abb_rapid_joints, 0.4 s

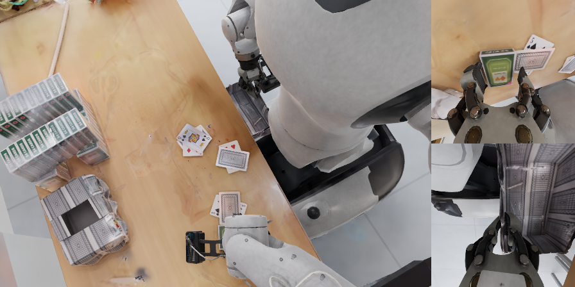R joints -147 -60 90 -112 -141 -43 -12, -23 -198 -77, -1 50 -86, 100 1 0, 7. L joints 39 -40 -9 -111 18 32 -62, 264 165 20, -4 -13 -99, -43 -89 13, 69. Camera 336 195 852, -16 -31 -94, -88 47 0
T_ROB_R: MoveAbsJ [-146.7,-60.5,89.7,-112.4,-141.1,-42.9,-12.0], vmax, fine, tool0;
T_ROB_R: g_MoveTo 7.0;
T_ROB_L: MoveAbsJ [39.4,-39.9,-8.5,-110.6,17.6,32.0,-62.1], vmax, fine, tool0;
T_ROB_L: g_MoveTo 69.3;

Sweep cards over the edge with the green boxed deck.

T_ROB_R: MoveAbsJ [-146.7,-58.0,88.2,-112.5,-137.9,-41.3,-9.5], vmax, fine, tool0;
T_ROB_R: g_MoveTo 0.0;
T_ROB_L: MoveAbsJ [40.7,-48.5,-8.3,-110.5,19.5,39.9,-65.6], vmax, fine, tool0;
T_ROB_L: g_MoveTo 69.1;
